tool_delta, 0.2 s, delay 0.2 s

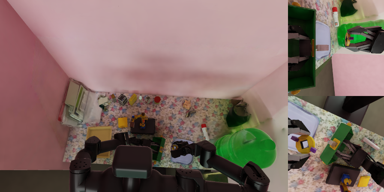R 233 1244 144, -38 91 15, -23 -25 94, 45. L 115 1340 145, 93 25 -26, -27 1 -96, 40. Camera 1399, 0 92 40, 100 -1 0

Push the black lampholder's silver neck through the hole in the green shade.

R546518489500504467455 L532499476500522500460
